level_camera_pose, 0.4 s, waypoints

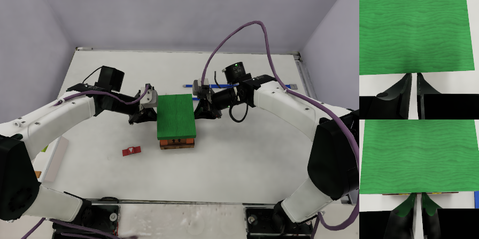R 55 586 317, -86 52 -5, -6 1 100, 7. L -91 585 308, 83 55 5, 3 4 -100, 6. Camera 706, -1 89 45, 100 1 0
R514646329414552495494501600007 L477646327583555505503504400006

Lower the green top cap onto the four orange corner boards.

R518643329414551494493499600007 L472644323583555500501499400006
